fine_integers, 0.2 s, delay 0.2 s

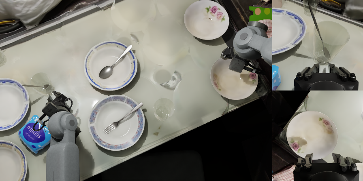R 556 -314 160, 19 -17 -97, 47 88 -6, 57. L 520 418 27, 63 34 -70, 63 -75 20, 25. Camera 137 96 1249, 29 -2 -96, -8 -100 0
55562,-31407,15984,6951,28215,-1752,5685,51995,41764,2721,-26028,-10845,-11846,2522

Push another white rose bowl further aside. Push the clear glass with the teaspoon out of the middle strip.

48413,-35532,20677,7517,28163,-2593,5585,56881,46033,2581,-24894,-12120,-11358,2468
